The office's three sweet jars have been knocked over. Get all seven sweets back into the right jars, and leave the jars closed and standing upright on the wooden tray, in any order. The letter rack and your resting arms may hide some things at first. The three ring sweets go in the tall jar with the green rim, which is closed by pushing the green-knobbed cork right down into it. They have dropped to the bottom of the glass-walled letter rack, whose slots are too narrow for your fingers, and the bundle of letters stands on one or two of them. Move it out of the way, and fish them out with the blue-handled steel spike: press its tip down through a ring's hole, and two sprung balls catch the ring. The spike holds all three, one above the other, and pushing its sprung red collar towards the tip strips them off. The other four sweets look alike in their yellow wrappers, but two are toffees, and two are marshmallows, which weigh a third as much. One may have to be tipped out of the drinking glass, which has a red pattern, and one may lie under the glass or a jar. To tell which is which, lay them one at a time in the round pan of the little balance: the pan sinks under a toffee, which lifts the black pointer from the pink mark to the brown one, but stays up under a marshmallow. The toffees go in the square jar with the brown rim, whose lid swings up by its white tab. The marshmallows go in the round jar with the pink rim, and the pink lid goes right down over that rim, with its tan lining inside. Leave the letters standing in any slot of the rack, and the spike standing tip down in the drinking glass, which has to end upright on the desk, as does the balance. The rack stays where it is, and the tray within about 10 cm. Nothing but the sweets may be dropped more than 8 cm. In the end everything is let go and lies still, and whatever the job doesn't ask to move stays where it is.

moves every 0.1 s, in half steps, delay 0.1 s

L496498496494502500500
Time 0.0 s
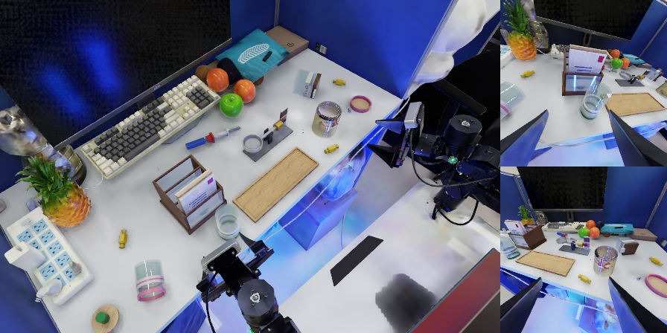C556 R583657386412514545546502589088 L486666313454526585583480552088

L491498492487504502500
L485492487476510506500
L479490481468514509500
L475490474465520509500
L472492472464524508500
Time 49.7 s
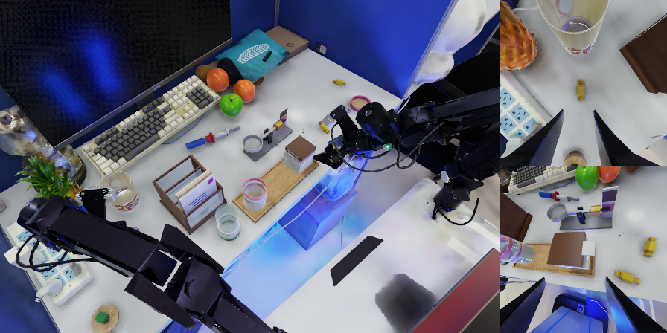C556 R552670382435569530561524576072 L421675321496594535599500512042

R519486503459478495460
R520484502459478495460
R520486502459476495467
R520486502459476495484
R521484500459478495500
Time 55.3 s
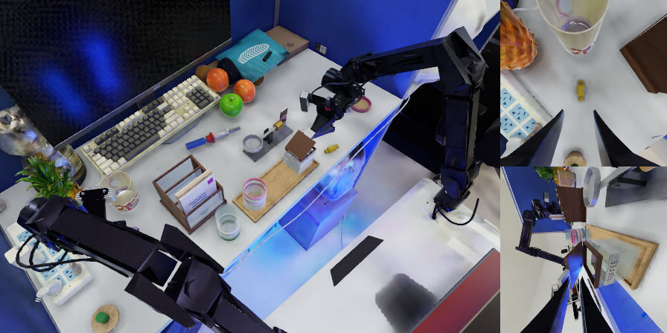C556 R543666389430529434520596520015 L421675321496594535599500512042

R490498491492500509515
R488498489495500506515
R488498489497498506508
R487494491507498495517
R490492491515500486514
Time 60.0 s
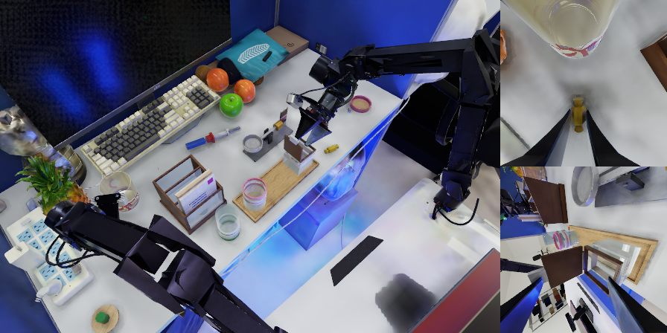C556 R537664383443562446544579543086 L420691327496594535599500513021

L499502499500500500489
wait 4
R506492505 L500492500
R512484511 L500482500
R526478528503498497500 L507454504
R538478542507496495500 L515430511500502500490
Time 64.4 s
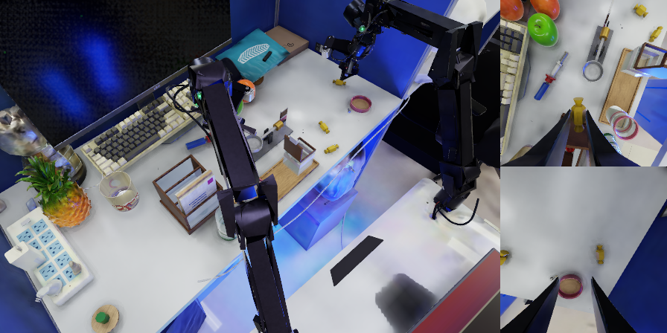C556 R581671461485598515537492593040 L490656384516593533588502452021

R517512532511496494500 L549536541504512501490
R516514525507498493500 L545536540504512501490
R512514519505498494500 L540534536503510500490
R509512514 L528522525503508500490
R508508512 L521514519503506500490
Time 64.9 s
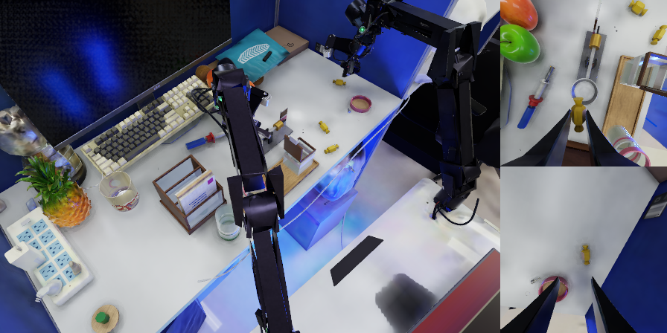C556 R583672468489597522533483593040 L500667392519593531583502444021

R509510508500500497500 L515512516503506500490
R506510505501500496500 L516516515
R506510505 L516512512500504500490
R504510504 L515506511500504500490
R503510503 L512506505
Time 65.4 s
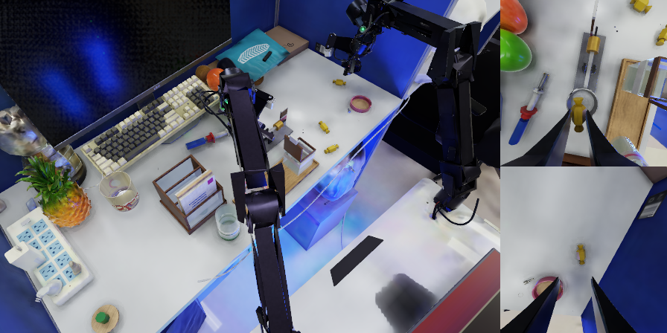C556 R585672469489597524533481593040 L503672396520593531581502442021

R503510503 L507500501
R506508505501502499500 L507500501499504499490
R506508505 L506504503
R507508507503500497500 L507510498497504497490
R506506505 L507502498
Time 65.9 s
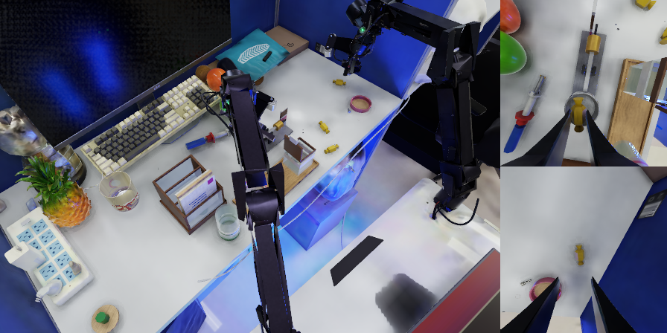C556 R585673470490596525532480592040 L504675396520594529581501441021

R503504503 L507496498
R504504501 L506490500
R503504500 L506490500
R503504500 L507490498
R503504500 L507492498
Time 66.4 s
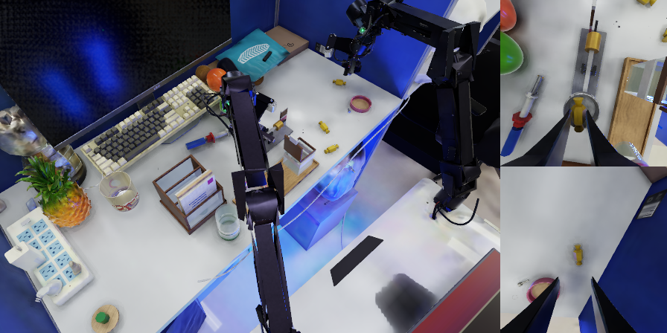C556 R585673471490596525532479592040 L504676396520594528580500441021

L504492498
L503492500
L503492500
L501492501
L501494501
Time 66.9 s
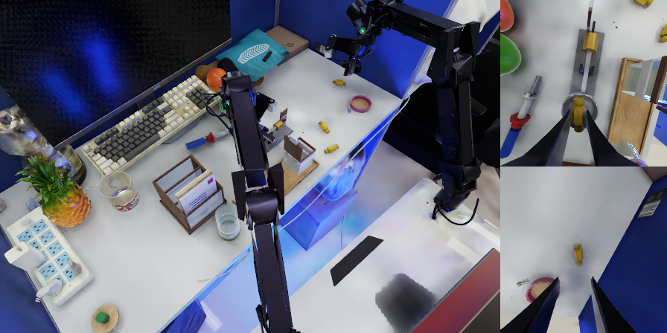C556 R586673471491596525532479592040 L504676396521594528580499440021

L501496501
hold
hold
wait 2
L500506500
L500512497
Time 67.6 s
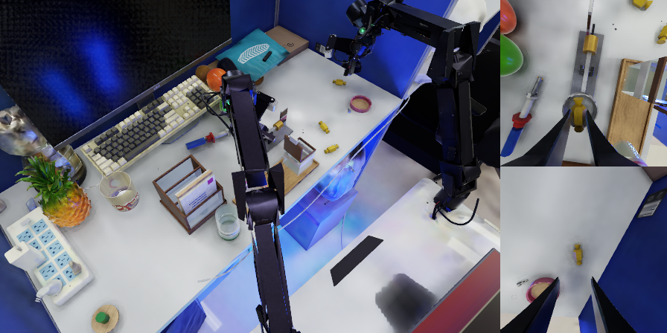C556 R586673471491596525532479592040 L505675396521594528580500440021

L500514500
L499512504
L497514503
L499508501501500501514
L497502503501500501513
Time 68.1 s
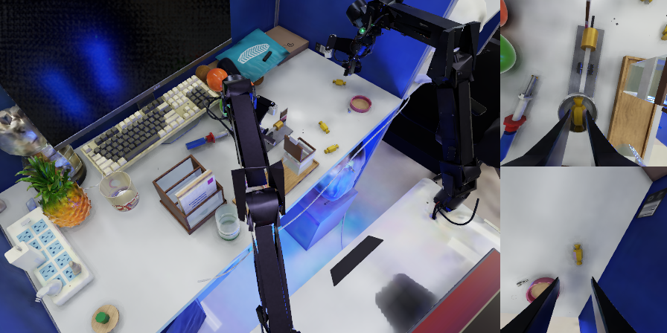C556 R586673471491596525532479592040 L505678396522594527580499440022

L497498503501500501509
hold
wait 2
L499502499
L500502497
hold
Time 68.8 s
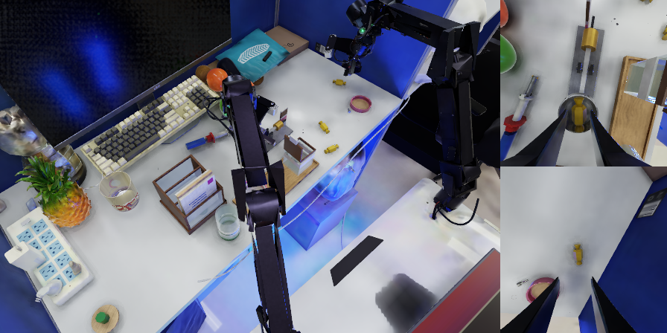C556 R586673471491596525532479592040 L505678396522594528580499440032

hold
L500502500500500500476
L500502500500500500476
L500502500500500500487
L500500500500500500489
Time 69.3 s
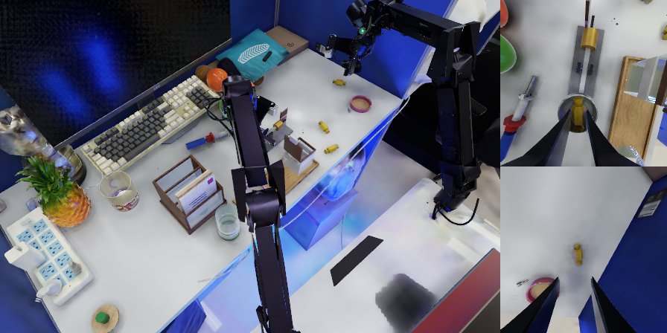C556 R586673471491596525532479592040 L505678395522594528580500440021

L500500500500500500489
L500500500500500500489
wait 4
L499488499
L500476497
L500462479496494502490
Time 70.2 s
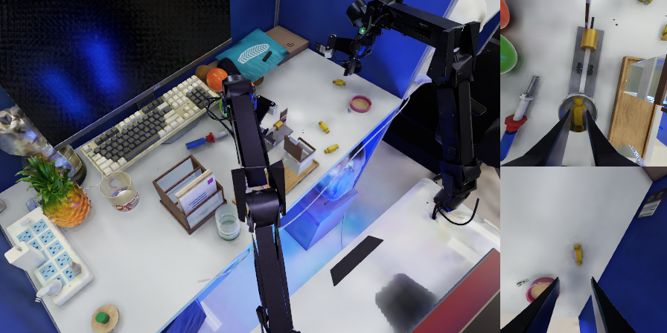C556 R586673471491596525532479592040 L505677396521593529580500440021

L500456457490490502490
L499460438489486503490
L499472426486484504490
L498482434488482505490
L499484435488482505490
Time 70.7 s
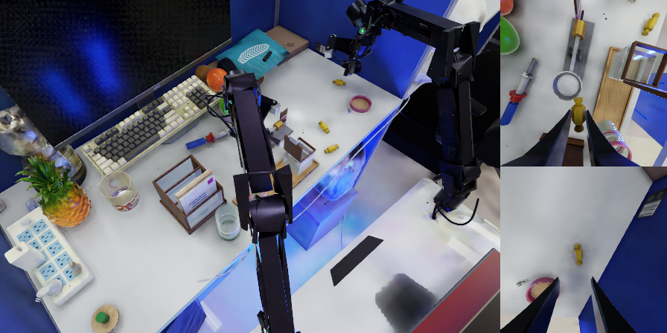C556 R586673471491596525532479592040 L505668384517596524584498446021

L499484429488480505490
L499482429488480505490
L497486428488480505490
L499494429488480505490
L498498436488482505490
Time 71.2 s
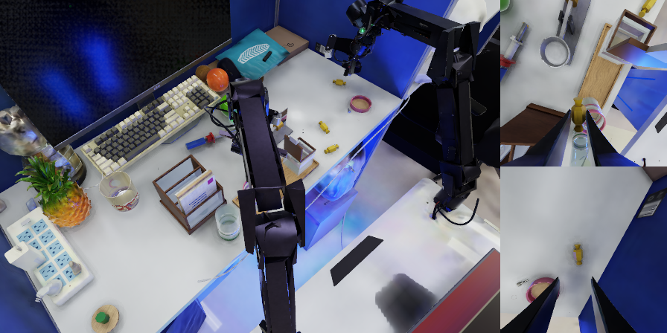C556 R586673471491596525532479592040 L505663367510598517591498458021

L498500458490486505490
L497510465490488505490
L497516468492490503490
L497516473493492502490
L498512482495492503490
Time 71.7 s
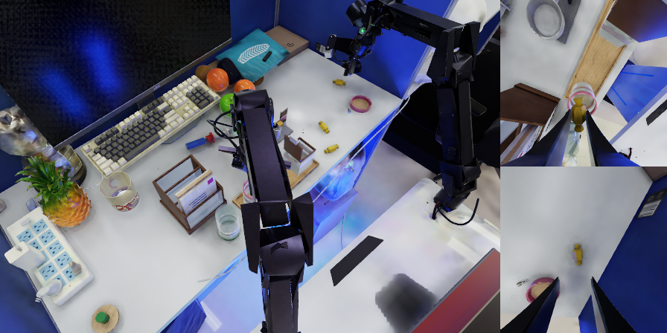C556 R586673471491596525532479592040 L505663357506599511594498466021

L498512485496492504490
L498510485497494503490
L498512490
L497516495497496500490
L497518495
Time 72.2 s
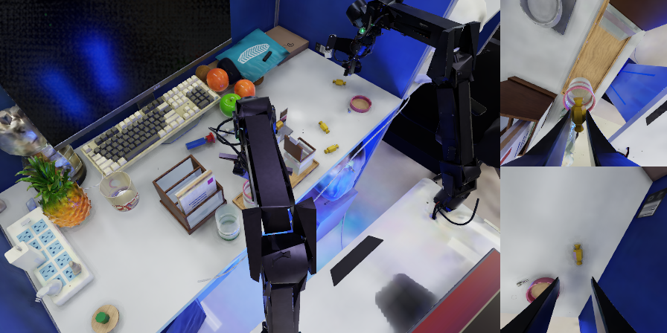C556 R586673471491596525532479592040 L505665354504599510595499469021

L496512496
L497506497
L496504499
L496504499
L497504497
L497504497
L499504499
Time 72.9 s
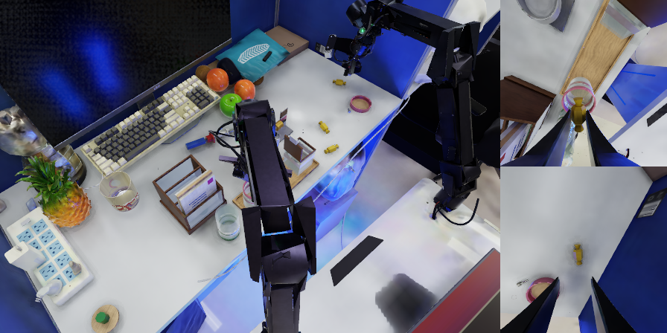C556 R586673471491596525532479592040 L505667354504599510595499470021

hold
hold
hold
L499508499
L500514500
L499518501
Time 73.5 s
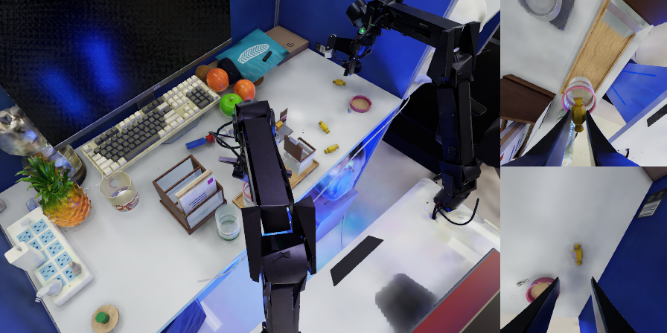C556 R586673471491596525532479592040 L505668353504600509596499471021

L499516504
L499514504
L500512503
L500512503
L500508503503502500514
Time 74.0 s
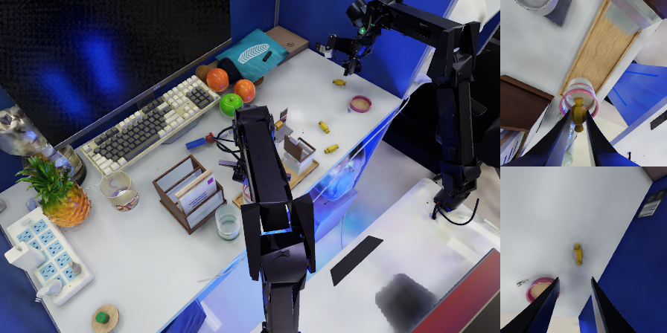C556 R586673471491596525532479592040 L505671353504600509596499471021

L500502503503502500512
L500498503503500500508
L500496503
L500496503
hold
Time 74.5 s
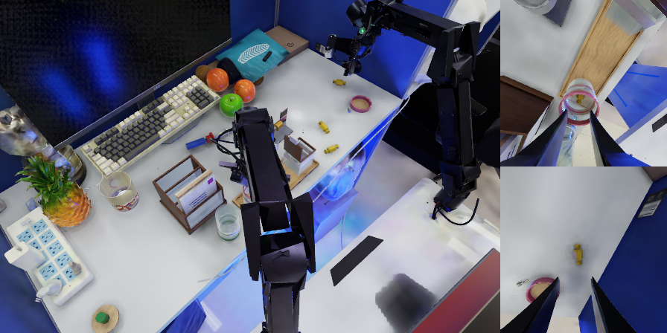C556 R586673471491596525532479592040 L505672353504599509596499471031

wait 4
R497518506
R496536510500498500500
R496550513
R495546514500496500500
R495536514
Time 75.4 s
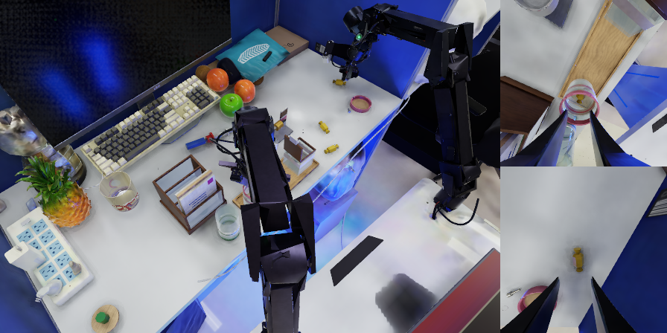C556 R585680472491597525532479593040 L505672354504599510596499471031

R495530512
R495524509
R496520507
R497516506
R497508503
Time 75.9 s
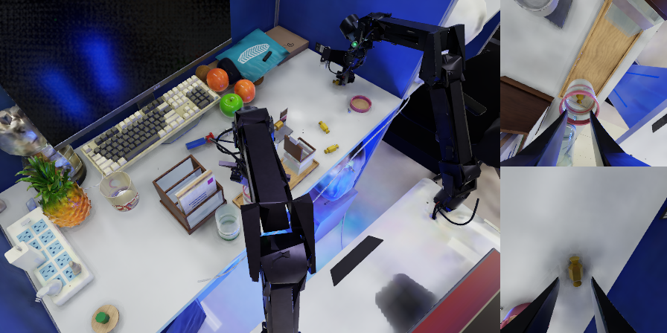C556 R585687474491596525531479593040 L505672354504599510596499471031

R497510503
R497512503
R497516503
R497512503
R497506503
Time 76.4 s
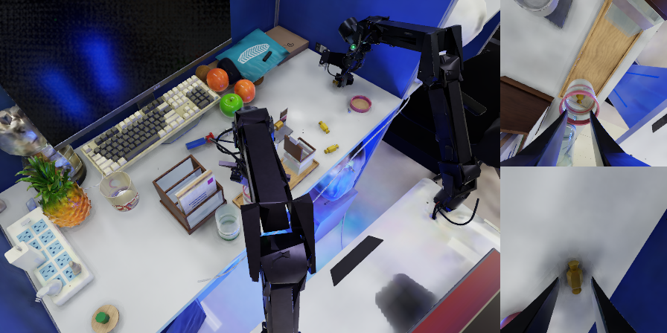C556 R584690475491596525531479593040 L505672354504599510596499471031

hold
R497500500500498503469
R497500500500498503469
R497500500500498500482
R497498500500498500489
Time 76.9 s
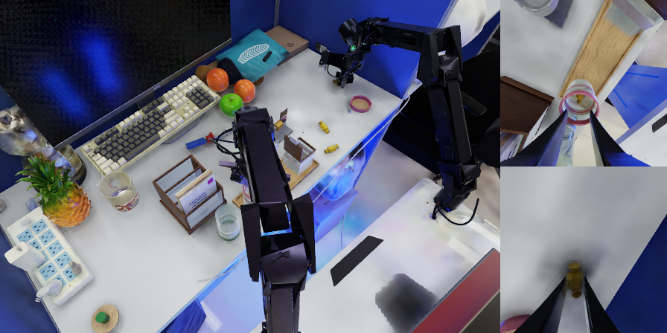C556 R584690475490596525531479593021 L505672354504599510596499471031

R500498500500498500489
R499500499500498500489
hold
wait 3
R500488500 L500490500
R500478500 L500480497
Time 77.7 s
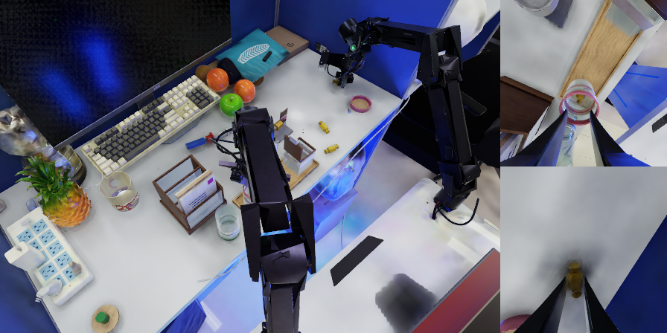C556 R584690475490596525530479593021 L505671354504599510596499471031

R487456488501498501490 L495464488503498500500
R476442476503494503490 L492456476506494500500
R460442461504490504490 L487462470510488501500
R449456452503488505490 L487478464510484501500
R448470448502488504490 L487484467510484501500
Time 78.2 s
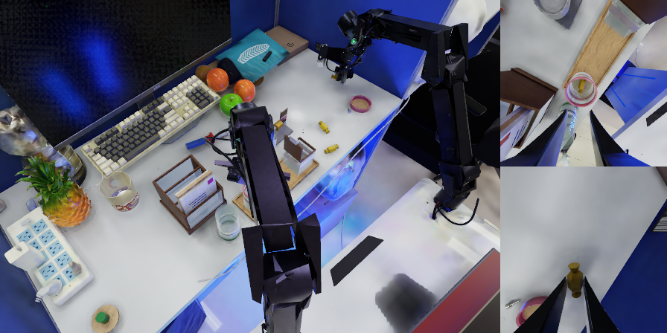C556 R579681470488596525525478594020 L503663349503599515597501475031

R467478471503494503490 L491490484507488501500
R467476473504496504490 L489492482510488501500
R463474464504494504490 L486492474513486501500
R451468453506490505490 L483486468514484502500
R460474467504492504490 L489490482511488502500
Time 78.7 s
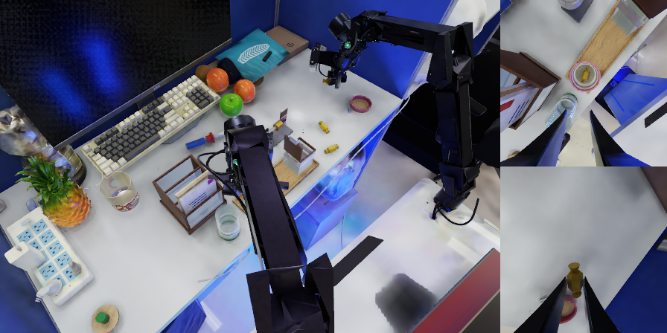C556 R569677460484596525517478596020 L501660342501597524599503486031

R463476469504494504490 L489494482510488501500
R460474464504494504490 L486492477513484501500
R449466455506490505490 L483488471514482502500
R461474468503494505490 L488492484510488501500
R466476469504494504490 L488494484510488501500
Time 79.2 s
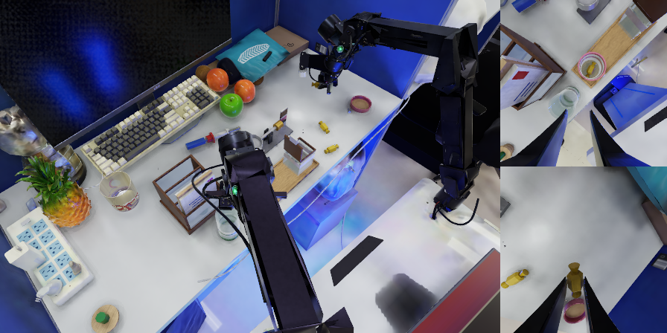C556 R558671449478594525509477597020 L498658335497594533600504497031

R461474462504494504490 L486492480510486501500
R448468450506490505490 L486488474513484501500
R463476464503494505490 L488492484510488501500
R467478468503494503490 L488494484510490501500
R460474464504494504490 L488492481510488501500
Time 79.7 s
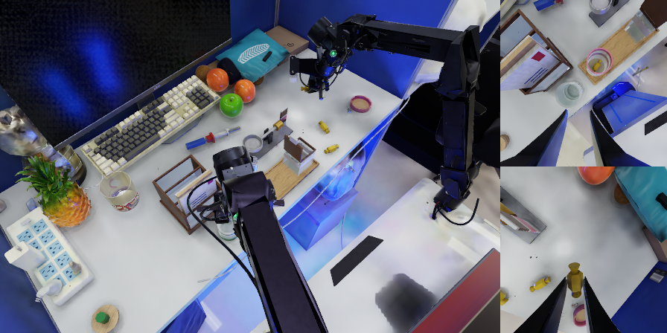C556 R548667440474593525502475597020 L495656329493591540600505507031

R448466450506490505490 L486490477513486501500
R461470465503494505490 L489494485508490500500
R467472471504496504490 L491494486507490501500
R461472465504494504490 L489492482510488501500
R449468452503490505490 L485490478511486502500
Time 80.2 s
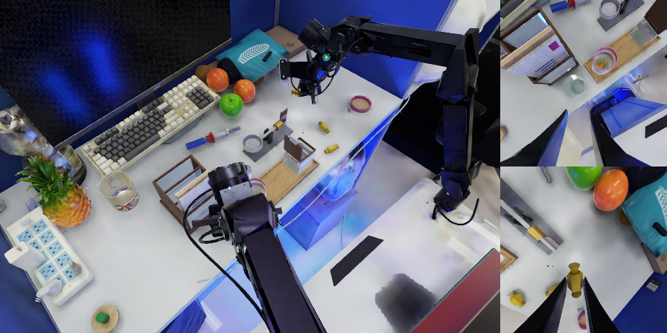C556 R538662430469592524495473596020 L493654324489588546599505516031

R461472465503494505490 L488494487508490500500
R466478466503494503490 L491494489508492500500
R460476461503494503490 L491492486508490500500
R448474453504490504490 L488490481510488501500
R464484465503494503490 L491496486507492501500
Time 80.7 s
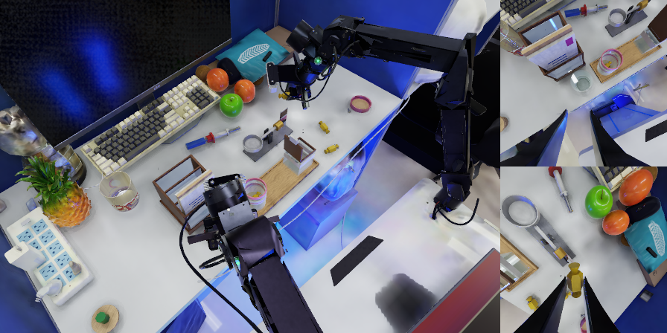C556 R527656420464590523487470595020 L491652318484584551597504524031

R467484471503496503490 L491496489507492501500
R460478464503494503490 L491494489507492501500
R448474453504490504490 L488492487508490500500
R463484464503492503490 L491496492506494500500
R466486469501494501490 L494496492506494500500
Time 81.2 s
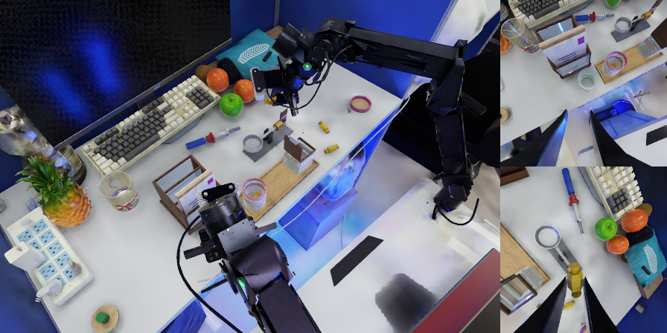C556 R517651409459589522479468592020 L489650314480581555595503531031

R460480464503494503490 L492494488506494500500
R452476452503492503490 L491494486507492501500
R465484464501494501490 L494498492504494498500
R473512473501494496490 L494498495503496500500
R469534472500492492490 L494498495503496500500
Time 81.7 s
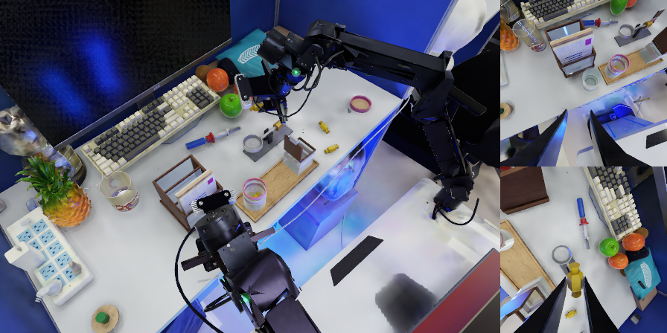C556 R507647399456588519472466590020 L488649311476578558593501536031

R476558479496492486490 L497498495
R491572486495492482490 L497500497501498499500
R501570501496496483490 L497502497
R500546506499498489490
R499538504500498492490 L497500500501500501500
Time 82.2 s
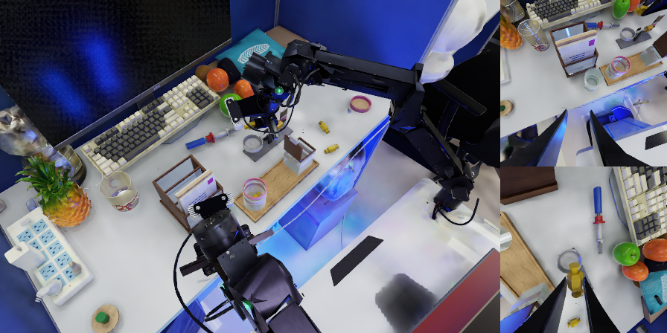C556 R504661396466593515464473589020 L487648310475577559592500539031

R500536503500498492490 L497500500
R500536503498498490490
R500530503498498493490 L496500502
R501524501498500493490 L496500502500498500500
R500518503
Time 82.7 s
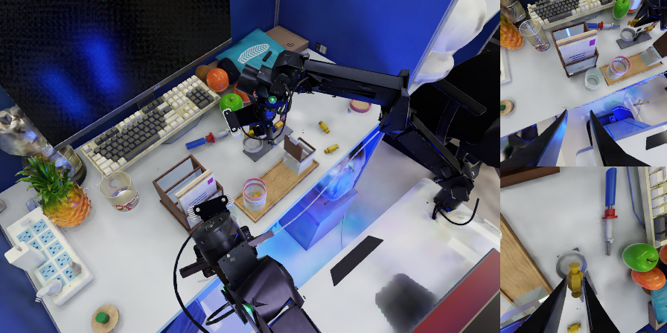C556 R504669396472595513461477589020 L487648309475577559592500539031

R501514501
R500512503500500497490
R497512503 L497498497
R500516503498500496490 L497498497
R500514503
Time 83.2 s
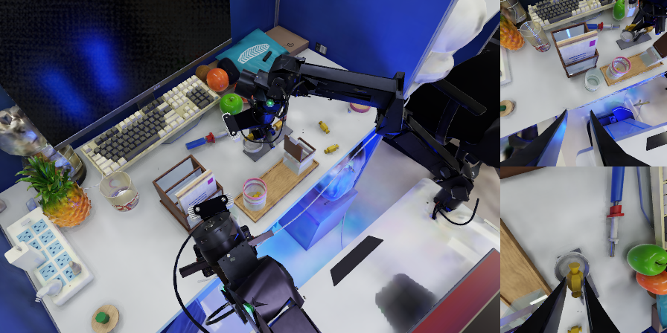C556 R504673396474596512460478589020 L487648309474576559592501539031

R501508501
hold
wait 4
R500506503
R500512503
R499506501
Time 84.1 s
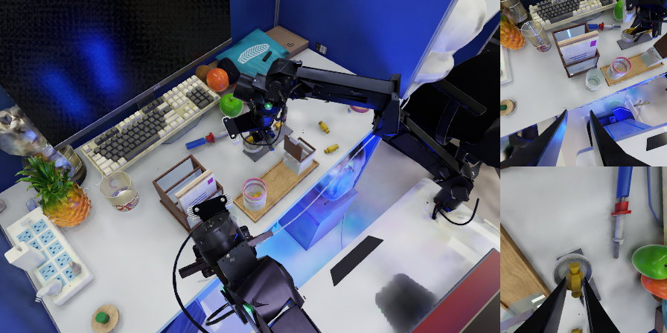C556 R504676396477597511460480589020 L486648309474576559592501539031

R496498499
R496498499
R497496500500500503514
R499492499501500501513
R499490499501500501509
